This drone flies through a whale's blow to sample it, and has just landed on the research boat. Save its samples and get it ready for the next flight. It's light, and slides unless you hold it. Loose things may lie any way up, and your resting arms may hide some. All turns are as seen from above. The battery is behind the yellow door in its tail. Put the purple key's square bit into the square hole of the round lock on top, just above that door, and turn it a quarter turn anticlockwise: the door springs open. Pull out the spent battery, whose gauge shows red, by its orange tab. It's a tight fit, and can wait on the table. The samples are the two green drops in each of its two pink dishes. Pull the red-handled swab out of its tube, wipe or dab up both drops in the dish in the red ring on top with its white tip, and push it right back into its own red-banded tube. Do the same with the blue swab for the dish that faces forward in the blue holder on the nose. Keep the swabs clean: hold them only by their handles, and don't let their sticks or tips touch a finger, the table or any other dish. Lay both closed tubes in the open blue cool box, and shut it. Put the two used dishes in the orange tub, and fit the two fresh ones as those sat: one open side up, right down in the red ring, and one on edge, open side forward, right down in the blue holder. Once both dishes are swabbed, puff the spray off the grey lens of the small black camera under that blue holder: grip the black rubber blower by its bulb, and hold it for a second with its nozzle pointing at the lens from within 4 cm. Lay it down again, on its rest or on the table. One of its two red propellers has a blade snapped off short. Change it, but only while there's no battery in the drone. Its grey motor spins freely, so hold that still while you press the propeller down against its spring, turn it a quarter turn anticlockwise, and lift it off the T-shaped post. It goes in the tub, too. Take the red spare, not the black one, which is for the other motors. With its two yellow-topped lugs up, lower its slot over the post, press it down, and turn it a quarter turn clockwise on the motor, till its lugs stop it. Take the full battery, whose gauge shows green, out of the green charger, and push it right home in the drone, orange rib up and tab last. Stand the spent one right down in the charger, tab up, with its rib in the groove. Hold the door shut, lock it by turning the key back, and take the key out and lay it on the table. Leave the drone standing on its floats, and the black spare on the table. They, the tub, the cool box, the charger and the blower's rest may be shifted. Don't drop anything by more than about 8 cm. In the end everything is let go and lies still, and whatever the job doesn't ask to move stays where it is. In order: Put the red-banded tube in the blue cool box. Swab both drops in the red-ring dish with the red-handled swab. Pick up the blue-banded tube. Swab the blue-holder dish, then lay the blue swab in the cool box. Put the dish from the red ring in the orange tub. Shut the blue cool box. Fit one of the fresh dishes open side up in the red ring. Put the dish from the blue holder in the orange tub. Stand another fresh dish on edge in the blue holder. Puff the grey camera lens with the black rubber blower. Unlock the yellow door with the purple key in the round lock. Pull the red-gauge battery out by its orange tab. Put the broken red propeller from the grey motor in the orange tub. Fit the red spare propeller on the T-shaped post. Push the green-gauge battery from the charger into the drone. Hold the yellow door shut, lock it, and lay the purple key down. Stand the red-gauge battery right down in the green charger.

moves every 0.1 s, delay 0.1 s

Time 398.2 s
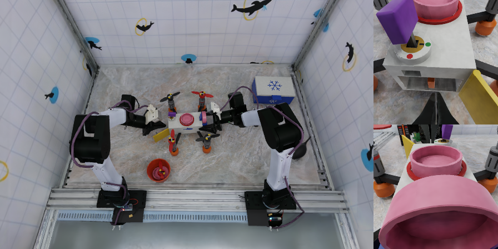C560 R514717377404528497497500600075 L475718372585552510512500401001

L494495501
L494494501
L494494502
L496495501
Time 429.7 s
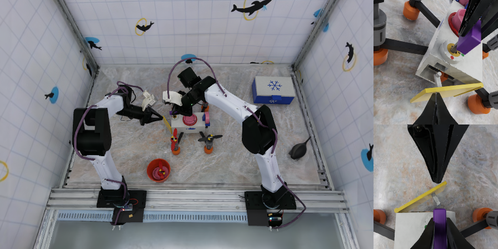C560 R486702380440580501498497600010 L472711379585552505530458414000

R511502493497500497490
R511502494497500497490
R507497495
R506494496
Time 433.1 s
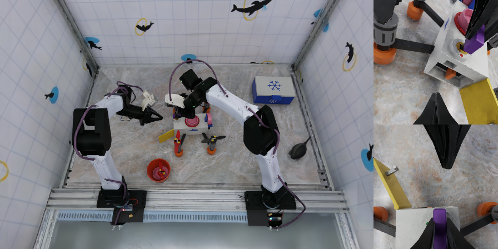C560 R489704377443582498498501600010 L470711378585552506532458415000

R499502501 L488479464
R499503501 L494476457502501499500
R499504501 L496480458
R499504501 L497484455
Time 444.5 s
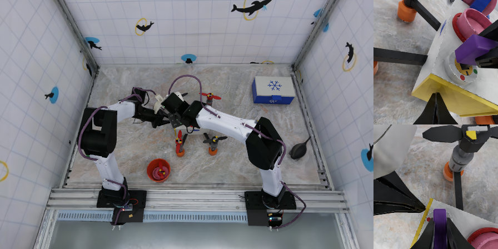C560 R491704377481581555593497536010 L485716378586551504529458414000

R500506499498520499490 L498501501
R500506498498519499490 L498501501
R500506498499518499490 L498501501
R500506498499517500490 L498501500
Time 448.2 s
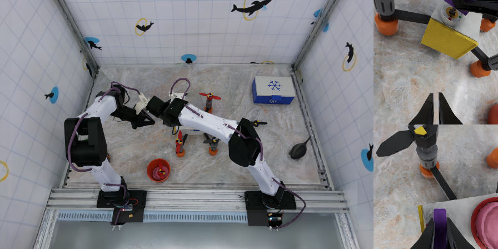C560 R492704376507583556600498490010 L461708370571571505536470412007

R498473503502498504490 L457495472500507519509
R498474504503498504490 L457495471500508519506
R498476504503498504490 L456495471499508519500
R498477505503498504490 L468496477498507514500
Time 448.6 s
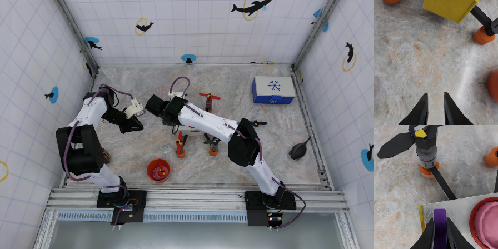C560 R492703376507583555600498491010 L450707364559580505537478410015

R498477505503498504490 L468496477498507515507
R498477505503498504490 L465495475498507516507
R497478504504498504490 L458493472498507518500
R496481505504499504490 L467494477497506514500
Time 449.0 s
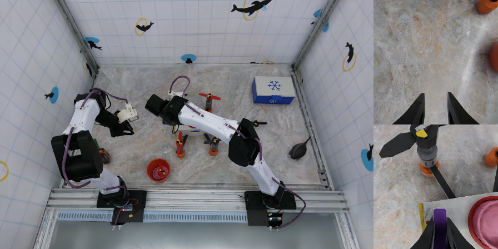C560 R492702376507584554600497492010 L440706358547588505536485408021

R496482505504500505490 L468496475496507514506
R497483504504500505490 L465495474496508515506
R498488503503500504490 L458493470497507517500
R499490503503500503490 L469494475497506513500
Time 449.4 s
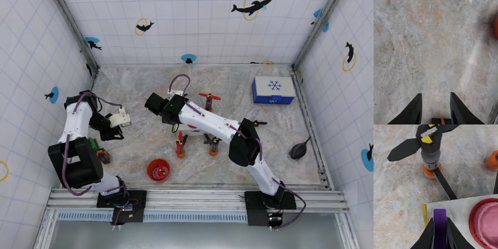C560 R491699376505583555600499493010 L428704352532595505535493406027

R500494502502501502490 L470495475496507513500
R500498503 L471497474494507513500
R500501503 L469497474494506513500
R500502502 L472496475494506512500
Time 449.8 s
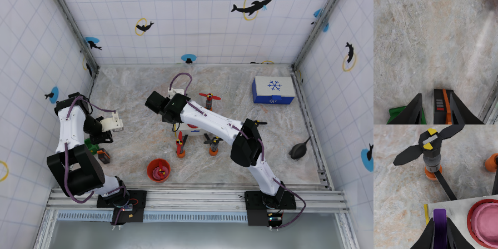C560 R491697376503583556600501494010 L419703347520598506532499405027

R500502502 L480498479494506508500
R501502502 L484500480494506508500
R501502501 L486500482494505508500
R502502501 L487501482494505508500
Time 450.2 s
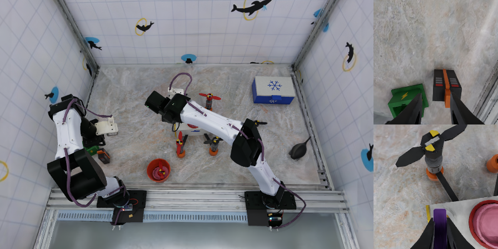C560 R490697376502582557600501494010 L414701344511599505529502404027

R502502501 L487502483494504508500
R501502501 L487503484494503507500
R502502501 L487503486495503507500
R501502501 L487502487495503507500
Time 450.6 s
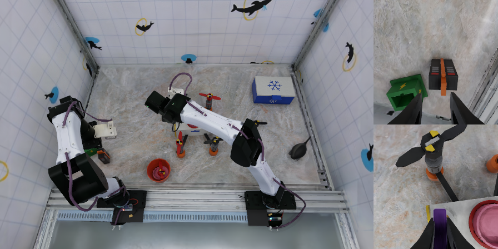C560 R490697376503582557600501494010 L411701341505600504527503404027

R501502501 L488502489496503507500
R501503500 L490502492496502505500
R500503500 L492502494496502504500
R500503500 L493503495496501503500
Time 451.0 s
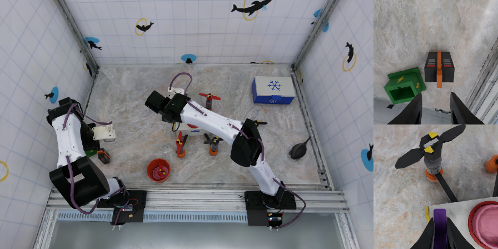C560 R491697377503582557600501493010 L410701340501600503525503403027

R500503500 L494503496496501502500
R500503500 L494503496497501502500
R500503500 L496503496497501501500
R500502500 L497503497
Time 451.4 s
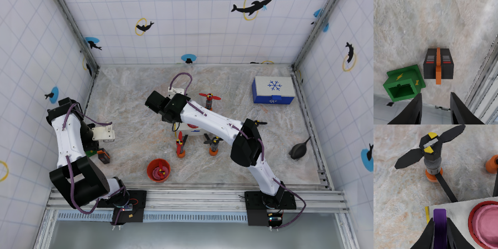C560 R491697377503582557600501493010 L408701339499600502524502403027

R500502499 L499502498
R500502499 L500502499
R500502499 L500502499
R500502500
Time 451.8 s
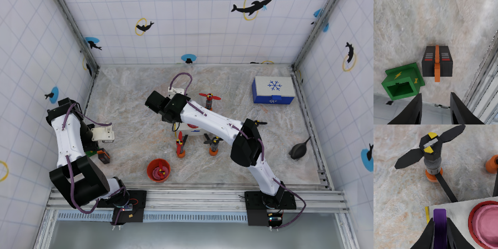C560 R491697377503582557600501493010 L408702339498600501524501403027

R500502500
R500502500
R500502499
R506494498497499500490 L499508502501500501500
R511485497494498500490 L496516504502500503500
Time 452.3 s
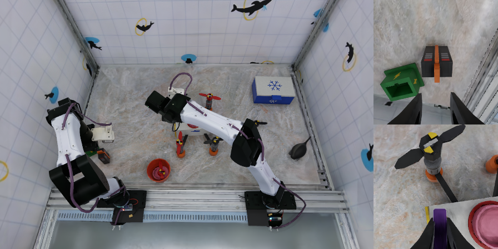C560 R491697377503582557600501493010 L408702339499600500524501403027

R524482493491498500490 L496520504502500503500
R534478489488497502490 L495519506503500503500
R532480485488495502490 L495512508504500503500
R536477481488494502490 L496512508504500502500
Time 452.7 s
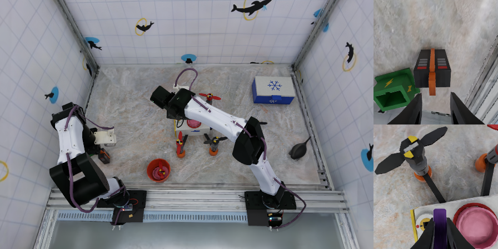C560 R500695377506586550599499490010 L408709338499600499524499403027

R536477478488494503490 L497512507503500502500
R533483478488494502490 L498511506
R536485478487494502490 L498509504
R538486478487494502490 L499507503501500501500
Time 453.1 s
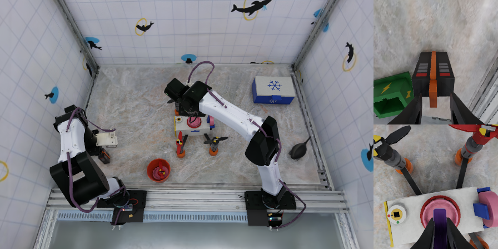C560 R509691375505590544600499491010 L408712338498600499524500403027

R538488477487494502490 L500507501
R539489478487494502490 L499504502
R540492478486493503490 L499502503
R534495479487493503490 L499500504
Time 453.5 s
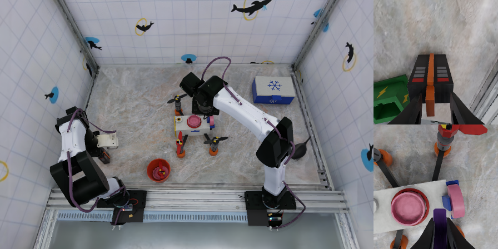C560 R522689373505594534600498491010 L408714337499600499524499403027

R534500480487493503490 L499500504
R534504481486492503490 L499500503
R530505482487493503490 L499500503
R529509482487493504490 L499500503
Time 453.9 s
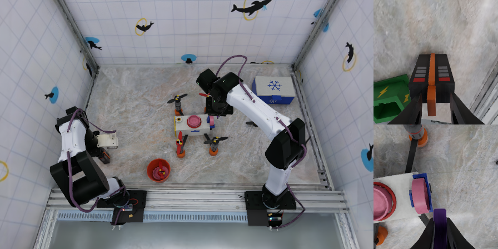C560 R535692371506597523600496491010 L408714338498600499524500403027

R527513480487492505490 L499500502
R524513479488492506490
R521515480488493507490
R518517480489493508490
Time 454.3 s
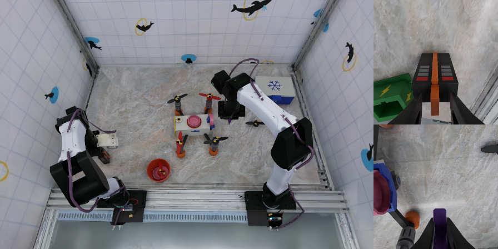C560 R549699367508599508599492493010 L408714338497600500524501403027

R512515482490493508490
R512516481490494508490
R512518480491494508490
R511517480491495508490
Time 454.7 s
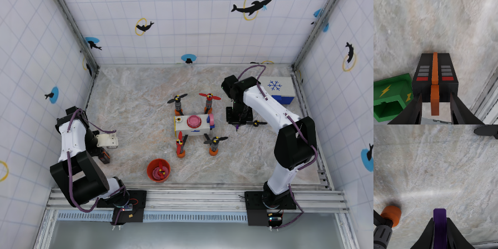C560 R557707362508600496600492495010 L408714338497600500524501403027

R511518479490495508490
R510519480490495509490
R508518480491495509490
R503521484492495509490
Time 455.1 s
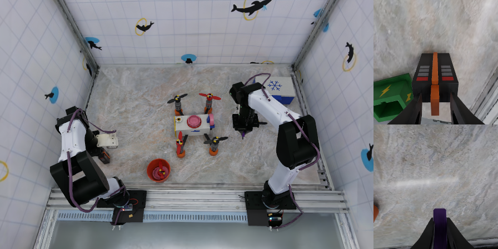C560 R563714357507599486600492496010 L408714338497600500524501403027

R497525488492495509490
R493528492494496508490
R492531493495497507490
R491526494497498507490
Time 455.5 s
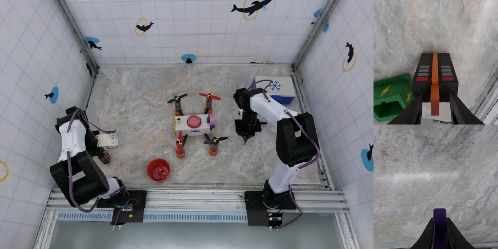C560 R566723354506598479600494499010 L408714338497600500524501403027

R491521496498498507490
R491513497499498507490
R491508496498498506490
R492504494497498506520
